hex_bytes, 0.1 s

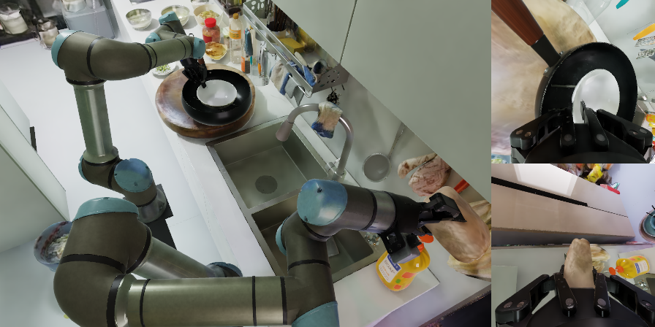R 393 596 318, 91 41 8, -41 91 -4, 54. L -199 975 1217, 37 91 -21, 80 -42 -43, 20. Camera 1334, 0 79 62, 100 0 0

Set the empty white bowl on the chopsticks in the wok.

800800800800800800C4F8008087B0800800800C7B
